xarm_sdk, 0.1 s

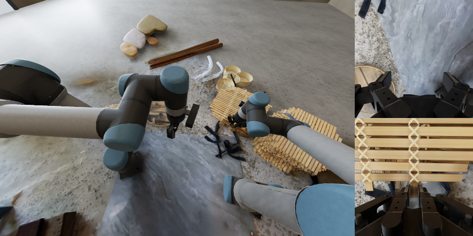R 382 -239 128, 8 0 -100, -34 -94 -3, 14. L 179 105 314, -1 0 -100, -99 13 1, 85. Camera -58 41 792, 52 13 -84, 23 -97 -1
right.set_servo_cartesian([382.3, -238.9, 127.9, -178.3, -4.5, -20.2])
right.set_gripper_position(135)
left.set_servo_cartesian([179.1, 105.3, 313.7, 179.4, 0.0, -97.6])
left.set_gripper_position(849)

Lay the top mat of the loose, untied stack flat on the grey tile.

right.set_servo_cartesian([381.8, -238.1, 129.6, -178.2, -4.6, -20.2])
right.set_gripper_position(0)
left.set_servo_cartesian([179.0, 105.4, 313.6, 179.4, 0.0, -97.6])
